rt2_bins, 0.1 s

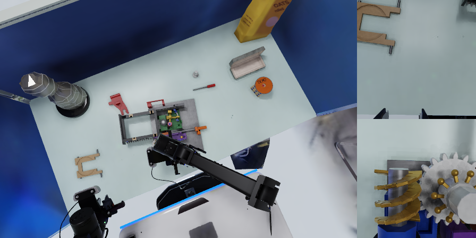R 295 5 64, 7 24 -97, 98 -21 2, 26. L 230 273 194, 47 -1 -89, -1 -100 0, 28. Camera 284 -35 968, 14 -6 -99, -37 -93 0

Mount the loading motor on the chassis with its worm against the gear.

0 130 128 128 128 126 128 255 128 128 128 128 128 128 174
